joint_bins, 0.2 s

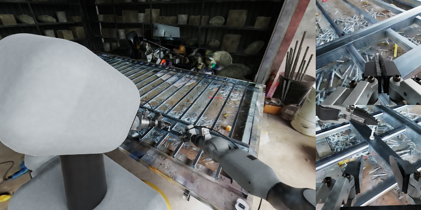R joints 20 48 -70 93 79 -12 -8, 590 66 160, 43 75 -50, 87 -49 0, 39. L joints -18 -30 75 -95 -84 -1 -6, 658 182 135, 78 -45 -44, -50 -86 0, 2. Camera -50 -197 807, 70 47 -54, 56 -83 0

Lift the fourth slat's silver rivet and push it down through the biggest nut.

128 128 128 128 128 128 128 99 129 127 128 129 129 126 128 0
